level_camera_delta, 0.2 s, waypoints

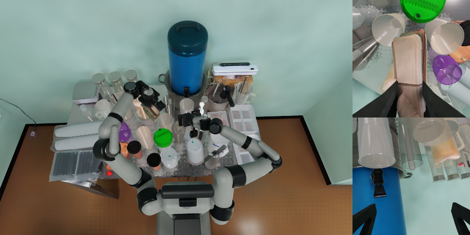R 34 981 567, -38 62 69, -92 -15 -37, 89. L -160 921 595, 0 100 0, -70 0 -71, 25. Camera 1353, -2 87 49, 100 2 0

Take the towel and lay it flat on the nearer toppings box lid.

R405490472530462505500 L500501500501499500490
